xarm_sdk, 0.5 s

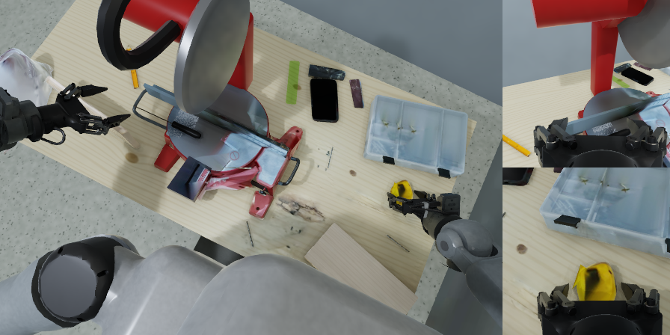R 494 -277 14, 46 27 -85, 51 -86 0, 81. L 293 452 308, 75 -32 -58, -38 -93 3, 89. Camera 100 19 1022, 25 13 -96, 44 -90 0
right.set_servo_cartesian([494.2, -277.3, 14.3, 179.8, -32.3, 31.0])
right.set_gripper_position(768)
left.set_servo_cartesian([292.6, 451.7, 308.2, 177.4, -54.2, -20.0])
left.set_gripper_position(850)

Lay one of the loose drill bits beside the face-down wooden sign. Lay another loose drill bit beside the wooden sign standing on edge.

right.set_servo_cartesian([492.6, -276.6, 30.5, 179.8, -32.0, 31.2])
right.set_gripper_position(781)
